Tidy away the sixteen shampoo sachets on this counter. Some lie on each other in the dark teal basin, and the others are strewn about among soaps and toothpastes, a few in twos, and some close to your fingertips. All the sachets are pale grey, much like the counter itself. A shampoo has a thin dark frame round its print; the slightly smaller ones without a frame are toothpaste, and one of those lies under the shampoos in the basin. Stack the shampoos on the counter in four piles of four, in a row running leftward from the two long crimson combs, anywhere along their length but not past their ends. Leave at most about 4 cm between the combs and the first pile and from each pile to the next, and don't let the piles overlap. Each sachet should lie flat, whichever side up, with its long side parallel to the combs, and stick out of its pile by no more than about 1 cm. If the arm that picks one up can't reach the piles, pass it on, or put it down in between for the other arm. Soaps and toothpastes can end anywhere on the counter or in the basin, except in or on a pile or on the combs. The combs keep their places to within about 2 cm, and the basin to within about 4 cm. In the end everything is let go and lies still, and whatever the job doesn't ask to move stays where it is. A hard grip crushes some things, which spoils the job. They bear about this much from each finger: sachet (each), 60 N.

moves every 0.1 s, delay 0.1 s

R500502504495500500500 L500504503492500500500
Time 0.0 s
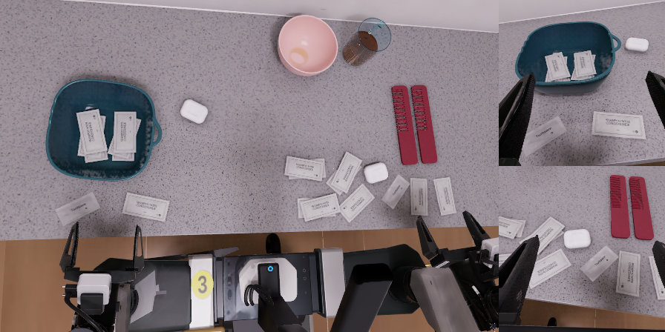C577 R629663249489540591599497513094 L472668245505515599599508494095

R500503509490501500500 L500506506484500500500
R500505512486501499500 L500508508479500500500
R501507514484501499500 L499508509480500500500
R503508515484502498494 L500508508482498495494
R504509515485502497494 L503508507483497490494
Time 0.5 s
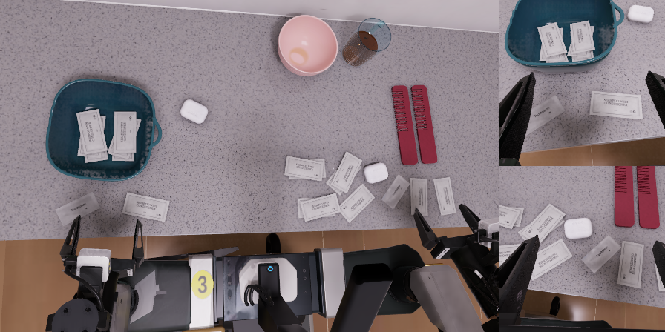C577 R629665254490558581599499513092 L472672248506544590600503492092

R508510514485502495494 L502507506484494488494
R510511514485502494500 L502507506485494487500
R516511515486505493500 L502506506487492487500
R517512514486503493500 L503506506487492488500
R519513513486504494495 L505507505487493489495
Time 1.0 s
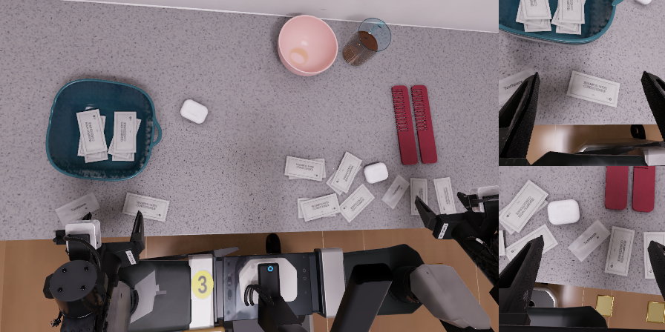C577 R634670260499576565599491513087 L472676251507563577597478509087

R521514512486504494495 L508507505487494488495
R522514511486503494495 L506507505487492488495
R524514509487504495500 L504507505488490489500
R525514507487503496500 L505507505488489490500
R525515506487503497500 L506507504488490490500
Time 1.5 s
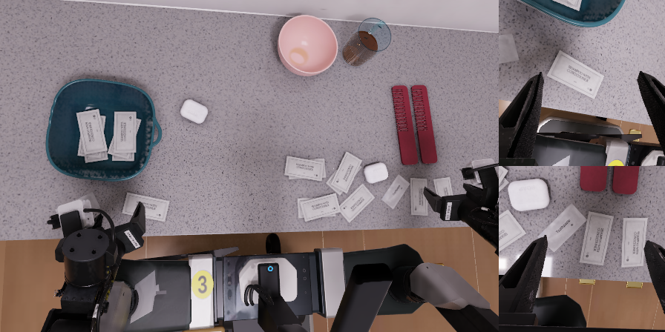C577 R644677264509588547598483513080 L475680252511577563587462532080

R524515505488503498495 L507507504488490491495
R524515503488503499495 L505508504487488491495
R524516501489503500495 L506509504487489492495
R524516501489502501500 L506509504488488493500
R523517499489502501500 L506509504488488494500
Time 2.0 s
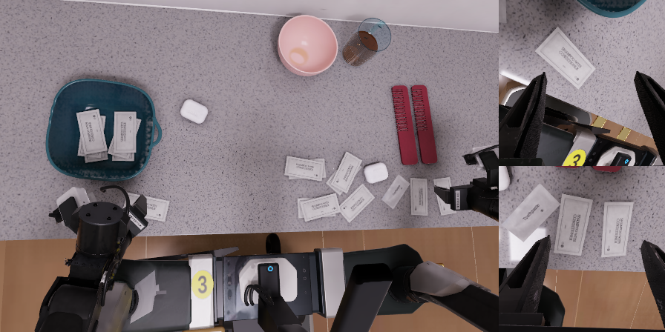C577 R654684265511595530598484514074 L478684253512587548570458558074

R524517499489503502500 L506509503487487494500
R523518497489502503495 L506510503487486495495
R522518496490502503495 L507510503487487496495
R520519495490503504500 L507511503487487498500
R520520495490503505500 L506512503487487499500
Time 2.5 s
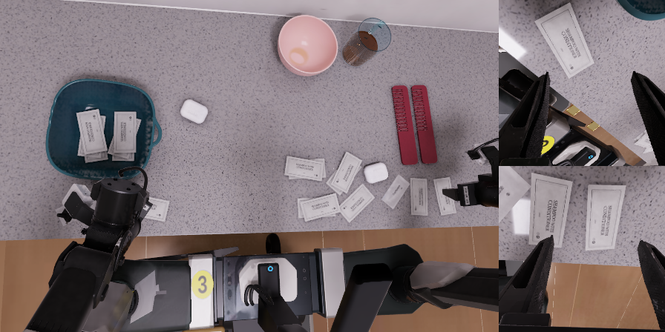C577 R664692264508599513598490515069 L481689254510595530547469582070

R518521495491502505500 L507513502487487500500
R515522495492502505500 L507514501487486500500
R510520496494502504500 L507516501486488502500
R507519497496501503500 L506518501485488503500
R505515499 L505519501488491503500
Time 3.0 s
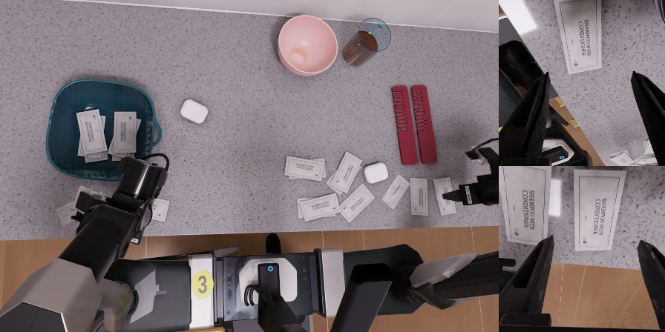C577 R670701263501600501599499515069 L484696254504600509524490597069

R503512499 L504519501492495503500
R502510498 L503516501495497502500
R502508499 L501513501497499501500
R502507499 L500510500
R501506499 L500509499
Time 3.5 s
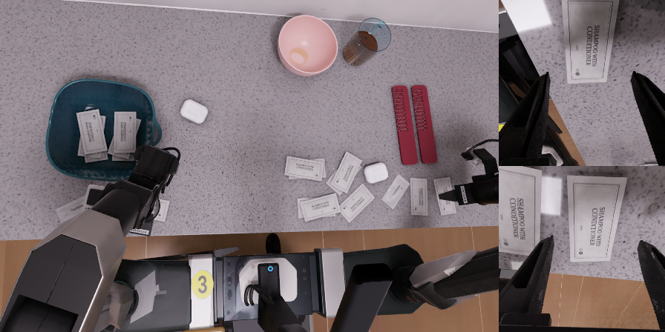C577 R670705263501600500599499515069 L485703255501600501518499598069

R501505499 L500508500
R501505499 L500508500
R501505499 L499509500
R501505499 L499508500
R501504499 L499505500
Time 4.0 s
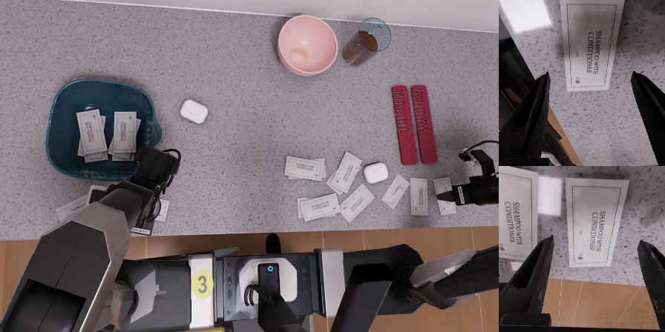C577 R670707262500600500599500515069 L485706255501600501518499598069

R501502499 L499502500
hold
hold
hold
hold
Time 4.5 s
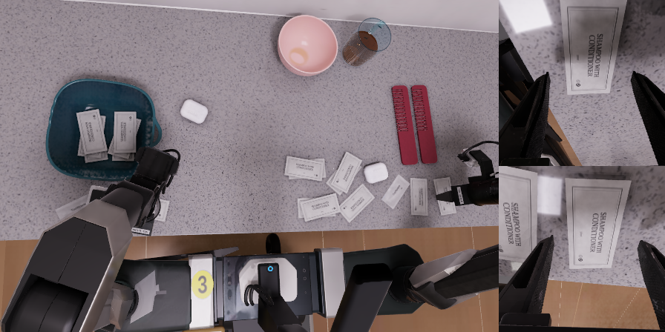C577 R670708262500600500599500515069 L485707255501600501519499598069

R502505500500501500500 L501506500500501501500
R502509500499502501500 L502510499
R501511499 L502512498499502501500
R500510499 L502509498
R500505500 L501505499
R500505500 L501505499
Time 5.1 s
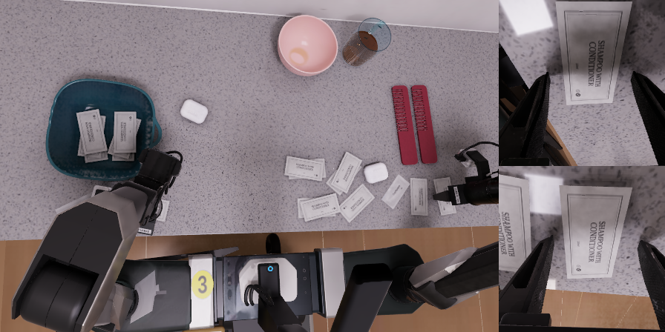C577 R671712262500600499599501513069 L485711254500600500520500598069

R500506500 L501506500
R500507499 L500508499
R500505499 L500506499
R500504500500501500468 L500503499500501500467
R500504500500501500468 L500503499500501500467
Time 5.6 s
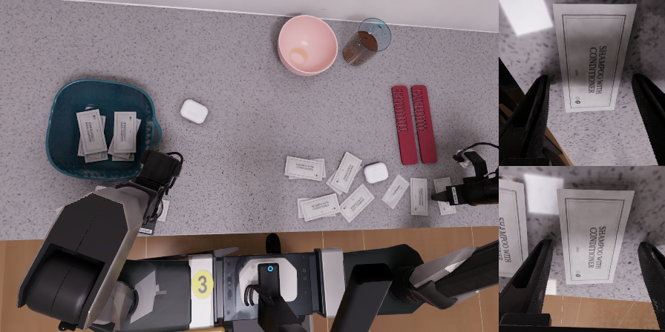C577 R670713262499600500599501513056 L486713254500600500520499598057

R502501500500500499481 L500503500500500500480
R502501499500500499492 L500502500500500500492
R502501499500500499492 L500502500500500500492
R502501500499500499492 L500502500500500500491
hold
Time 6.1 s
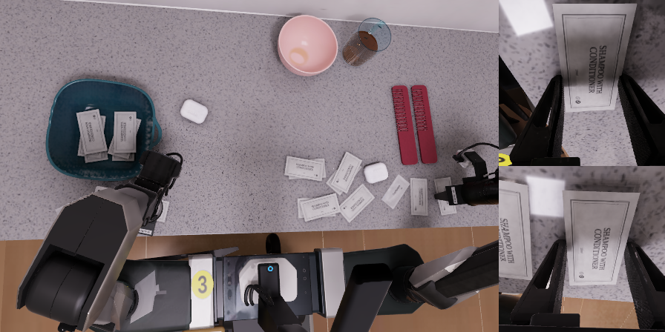C577 R670713262499600501599501512046 L486713254500600501521499598046

R502501499
R502501498
R502501499
R501493499 L501493500
R501484500499500500475 L501484500
R493477509 L511478502500507500490
R488473517 L522476506502513499490
R481481523502500499490 L529484506502518499490
R478488526 L530490505501520499490
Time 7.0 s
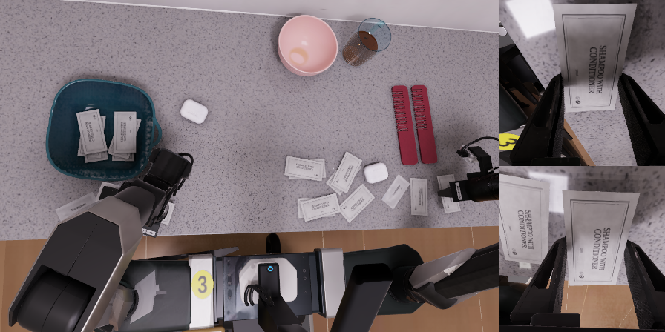C577 R666705266499600499599501510046 L491705254500600500534500594046

R475494526 L531496504500520500490
R474497525 L530498504501520500490
R474499525500499500490 L531499503501521500490
R474499525 L530499503500520500490
R474499525 L531500503500520500490
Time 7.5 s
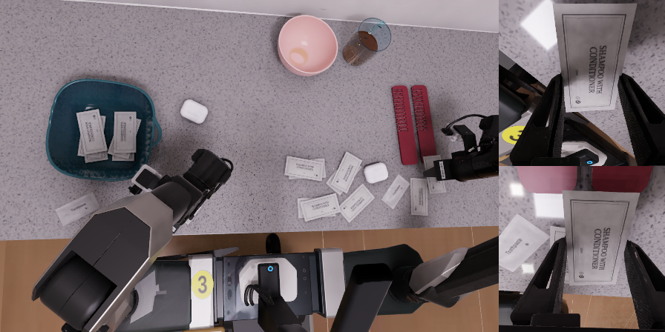C577 R655704278500600499600500509046 L505704255500600500564500576046

R474499525501499500490 L531500504500520500490
R474499525 L531499503500520500490
R474499524500500500490 L531499503501519499490
R474500524 L531499503501519499490
R474500525 L530499503500520500490
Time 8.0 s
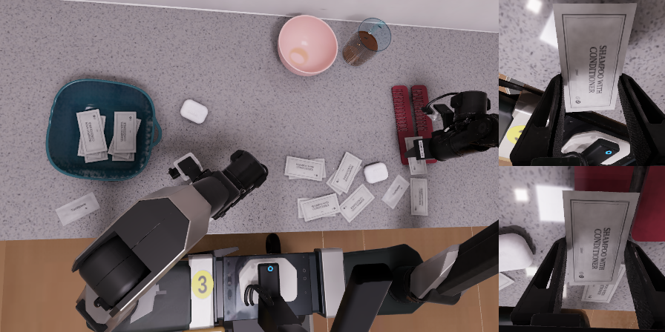C577 R643704289500600500600500508046 L519705257500600500586500550046

R474500525 L531500503500520500490
R474500524500500501490 L531500503500519500490
R475501523 L530503502501519500490
R478503521 L528505502501518499490
R485503514 L519504501500511500490
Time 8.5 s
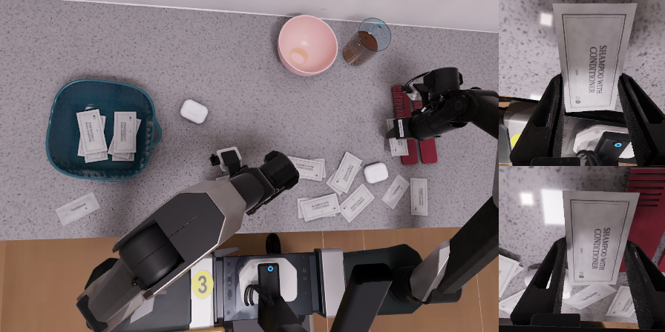C577 R631704300499600500600501507046 L533706258500600500598500518046

R489505509 L513507501500507500490
R491506508 L511509500500507500490
R491506508 L510510500500506500490
R494507505 L508509500500503499490
R496507503 L505508500
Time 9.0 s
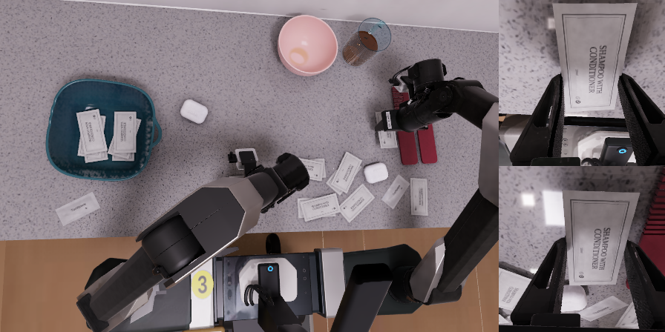C577 R627708303499600499600501508046 L537710259500600500600500509046

R498507502 L503507499
R498505501 L501506499
R499506500 L501506499
R498506500 L501507499
R499506500 L500506499
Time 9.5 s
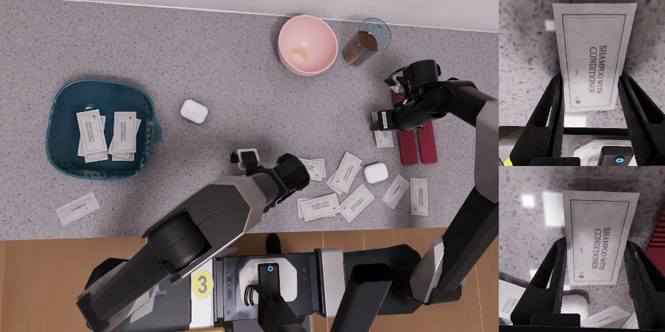C577 R627711304499600500600501508046 L538713259501600500600499509046

R499503500 L500503499
L500503499
L500503499
L500503499
L500503499
L500503499
L500503499
L500503499
R499499500500501500514 L500502499500501501514
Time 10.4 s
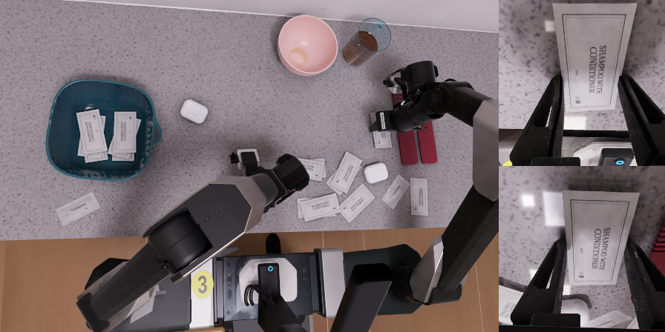C577 R627712304499600500600501508046 L538713259501600500600499509046

R500498500500501500514 L500501499500501501514
R500494500500500500512 L499492499500501501510
R500490500 L497482499
R503484496 L491473504500499500500
R505481493 L486466510
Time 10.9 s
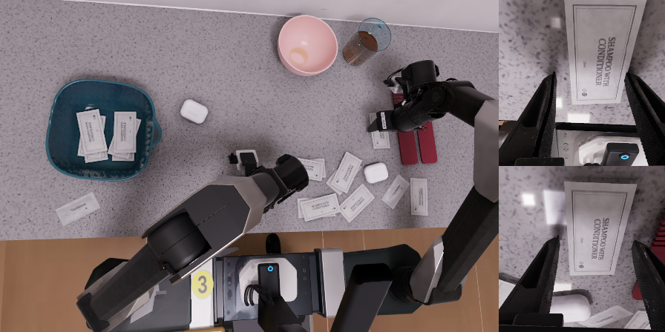C577 R627709304499600499600501507059 L536709258498600499600502508058

R508484487501502500500 L477471514
R510490482 L473477515501497499500
R513495479 L470482515501496499500
R513496479500502499500 L468484514
R513497479 L467484514500497500500
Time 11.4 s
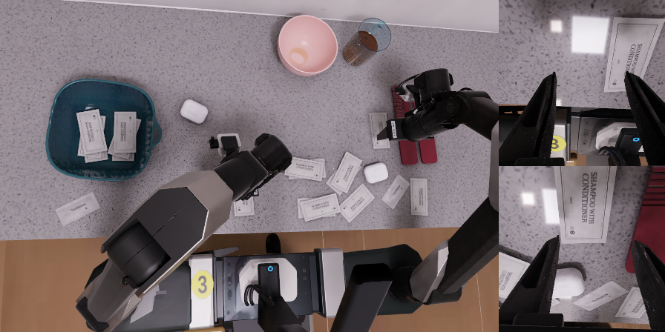C577 R631705295500600499600500506059 L523699265499600500600501510058

R512498480500502500500 L468484514500496500500
R513498480500503500500 L468485515501497500500
R513499479 L468485515
R513499479501502500500 L468485514501497500500
R512498479 L468485514500496500500
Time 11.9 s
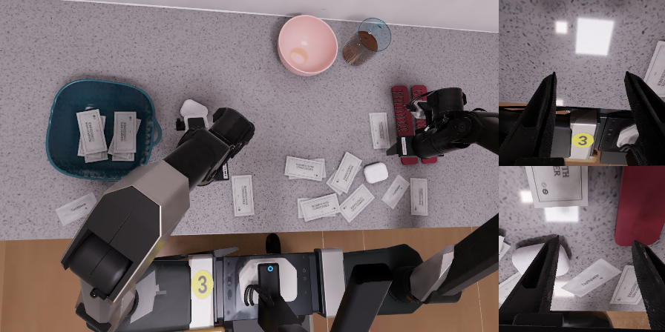C577 R636705286500600499600500503059 L507693272498600500599502512058

R512498479500502500505 L468487515500496500500
R512498479500502500505 L468488516501496499500
R513499479500503500500 L467490516501497499500
R512499479 L466492516502497500500
R512499480 L466494516502496500500
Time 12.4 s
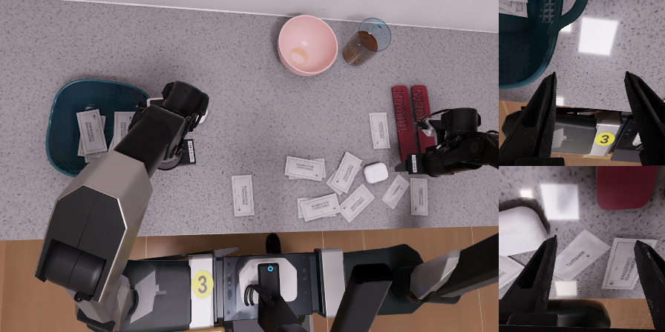C577 R642705276500600499600500500064 L491690279497600499599503515058

R512499479501502500500 L466496515501496500500
R512499479501503500500 L466498516501497500500
R512499479 L466501516500497500500
R512500480500503500500 L466504515500496500500
R512501480500503500500 L466506515501496500500
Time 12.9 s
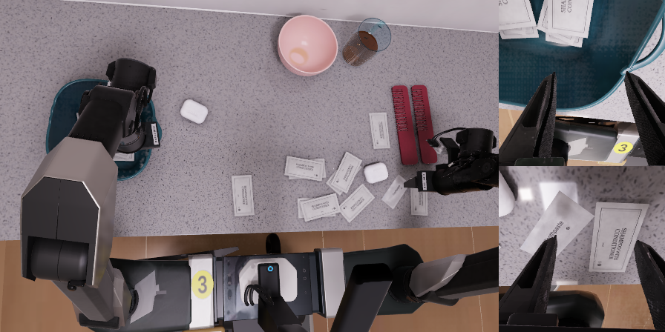C577 R647705266500600499600500497064 L475690286497600499598503519058

R510503482 L467508515501497500500
R509505484501502500500 L468509516
R507508487 L469511515500497500500
R505508490 L472511513500497501500
R503506494 L481508509
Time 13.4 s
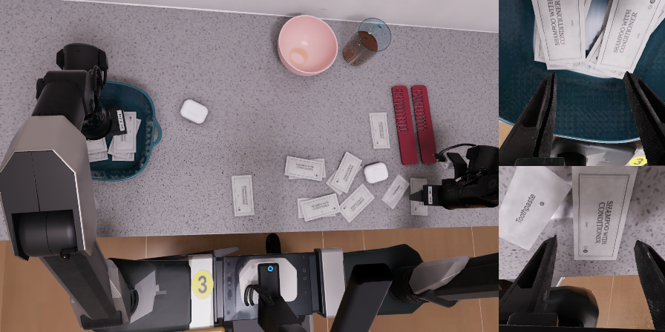C577 R651707259501600500600499495064 L460696292497600498597504522058

R502506497 L486507508501498500500
R501507498 L488507507
R501507497 L488507507
R500505497 L493503504
R500504498 L497504503
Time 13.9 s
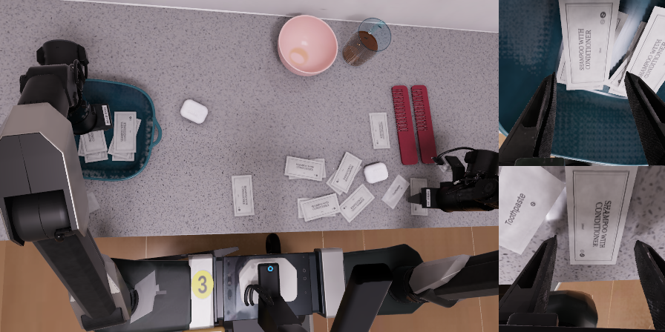C577 R651710258501600500600499495064 L454700294497600498597504524058

R500504499 L498505503
R500505499 L498506502
R500504499 L498506500
R500505499 L499505500500499500500
R500505499 L500506501
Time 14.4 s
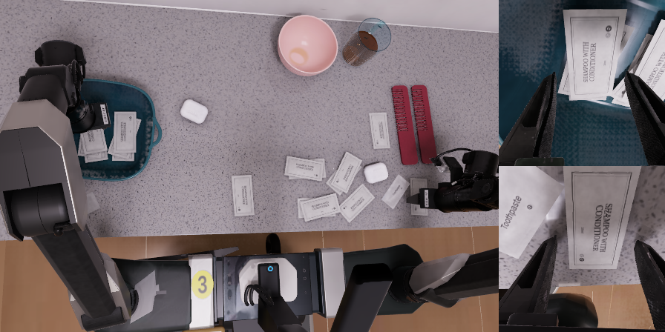C577 R651712259501600501600499495064 L453702295496600499597504524058

R500505498 L500505500
R500503498 L500503500
hold
hold
hold
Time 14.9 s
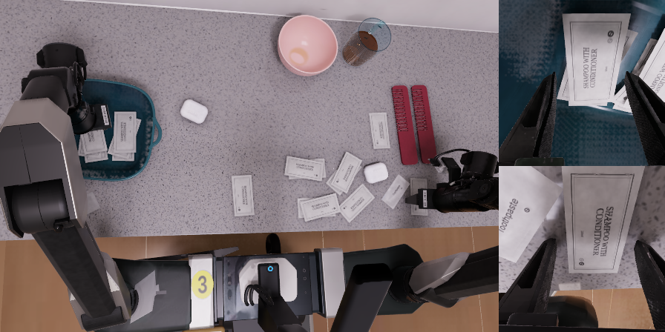C577 R651713258500600500600500495064 L453704295497600499597504524058

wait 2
L501502500
L501505500
L501507500500501501500
L501507500
L502508499
L502508499
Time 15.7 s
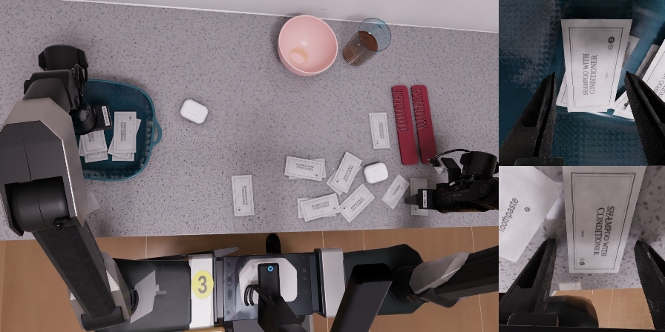C577 R651713258500600500600500495064 L453707296496600500597504524058

L502506499
L501503500
L501501500
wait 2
R500501500 L501502500
R500502500 L501503500
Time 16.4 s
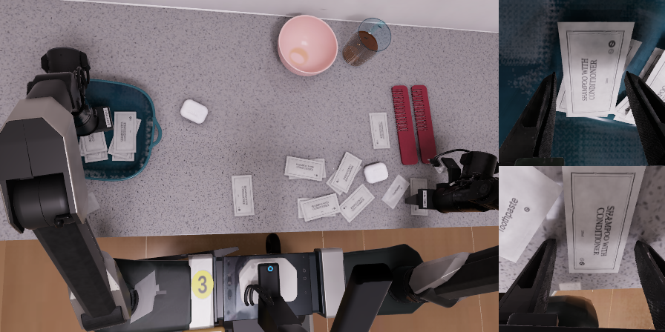C577 R651713258500600500600500495064 L453708296496600500597504524058

R500502500499501500473 L501503500500500500478
R500501500499501500473 L501502500500500500478
R501501500500500499485 L501501499500501500488
R502501500499500499492 L501501499499501500492
R502501500500500499492 L500500499499500500492
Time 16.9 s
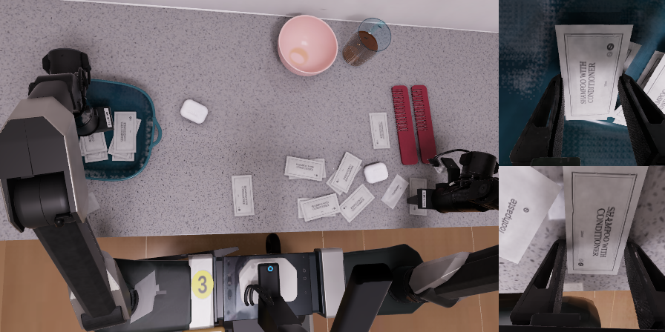C577 R651713258499600500600501494046 L454709296496600500597504524046

R502501500500500499492 L500500500500500500492
hold
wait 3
R502496500 L501491500
R502492501 L502481499500500500475
R500485503499500499475 L511473497501501500490
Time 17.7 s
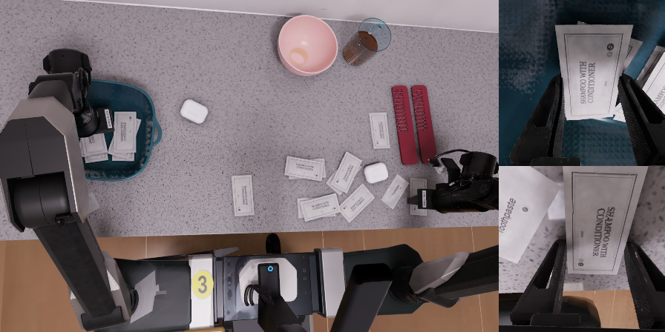C577 R651713257499600499600501494046 L454707294497600498597504524046

R499480507 L519469496
R496481513502498499490 L526472492501502500490
R492485518 L528476491501503500490
R490490520501497500490 L530479490501503499490
R489493521500497500490 L531480489
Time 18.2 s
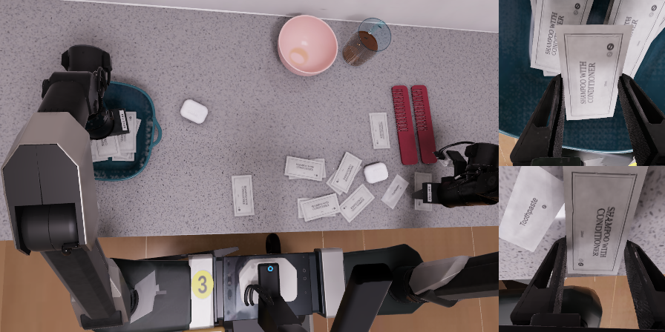C577 R649705263500600500600500495046 L466695291497600499598503522046

R489496521500497500490 L532483488501502499490
R489498521500497500490 L533485488501503500490
R489499520500497499490 L533489486501503500490
R488500520500497499490 L534492486501503499490
R488500520500497500490 L534495485
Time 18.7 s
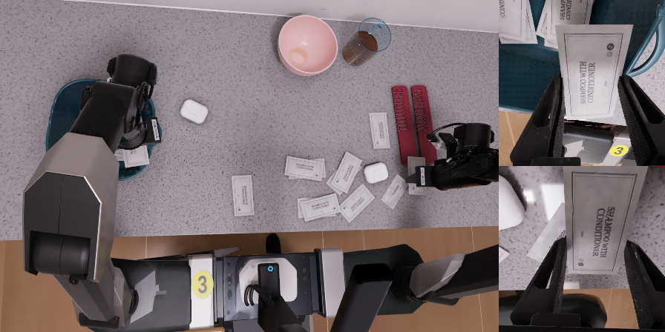C577 R644704272500600500600500498046 L481689285498600500598502520046

R488500520 L534498485500503500490
R488499520500497500490 L534500485500504500490
R488499520500497500490 L534502485500503499490
R488500521500497500490 L534504485
R488500521 L534506486500503499490
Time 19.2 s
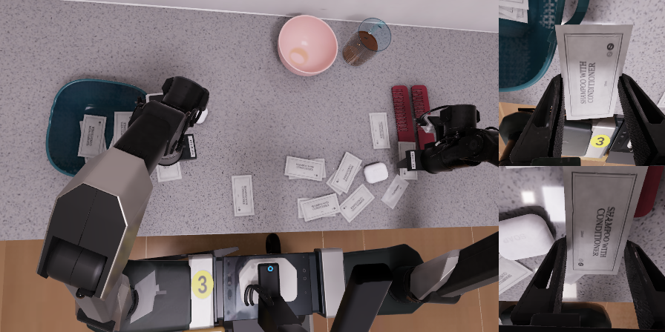C577 R638704282499600500600501502046 L498689278498600500598502518046

R488500520499497499490 L533509486500504499490
R488500520 L532512486500503500490
R488500520500497500490 L532513486
R488500520 L533513486499503500490
R488500519500498500490 L532513486499503500490
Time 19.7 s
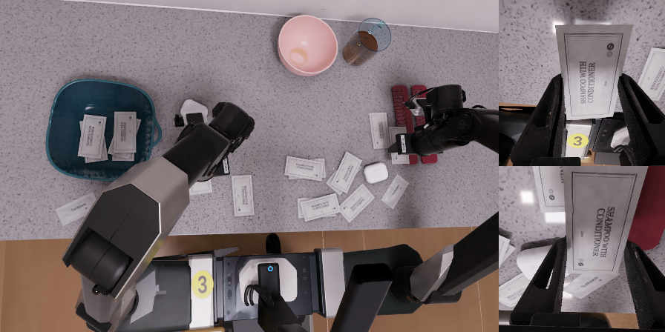C577 R633704291500600500600500505046 L514695272499600500599501514046

R488501519500497500490 L532513486500503499490
R489502517 L532513486
R490503516 L532513487500503500490
R492505512500498500490 L531514487
R494506509 L529513490
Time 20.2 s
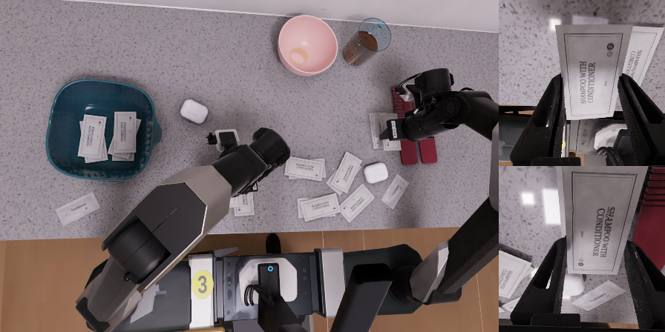C577 R629705299499600500600501508046 L529701265499600499599501511046

R496504506 L520509493500502499490
R496504505 L515509495
R497505504 L512509496
R497505503 L511510496
R498505502 L507510497
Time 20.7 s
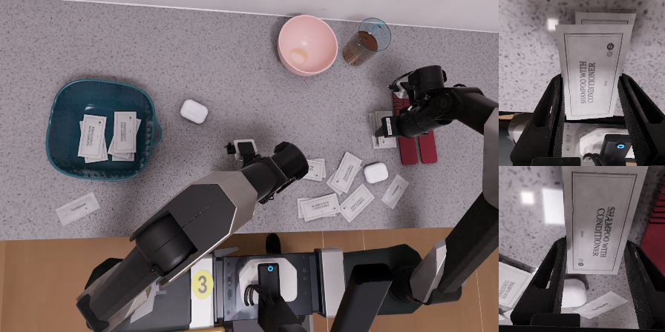C577 R628708300499600499600501509046 L536706262499600499600501509046

R498504501 L505509499
R499504500 L503508499
R499503500 L501507499
R498504500 L500507499
R498504500 L500507499
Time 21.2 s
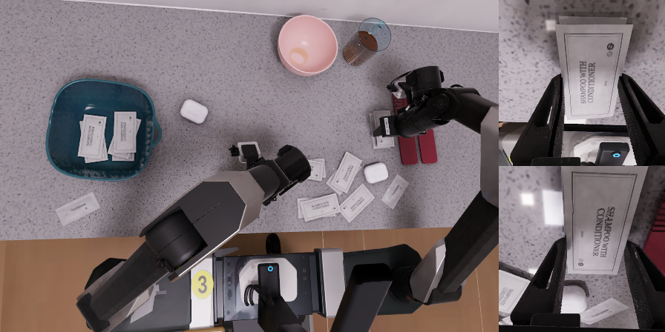C577 R628710301499600500600501509046 L538710262500600500600500509046

R498504499 L499507499
R499502500 L499504499
hold
hold
hold
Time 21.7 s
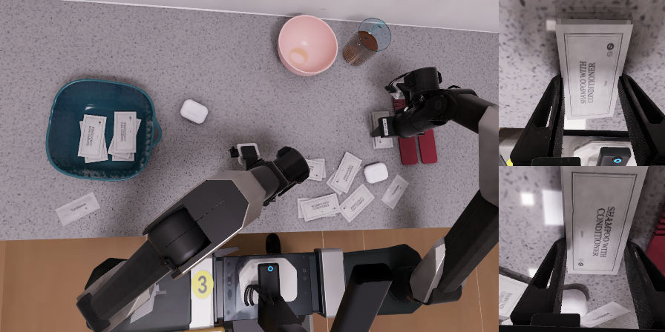C577 R628711301499600500600501509046 L538712262500600500600500509046

hold
R499499500500499499514 L500499501500501500514
R499498500500499499514 L500498501500501500514
R499495500500500500512 L499489501501500499512
R500492500 L498481501
R498488499500502500500 L490475507
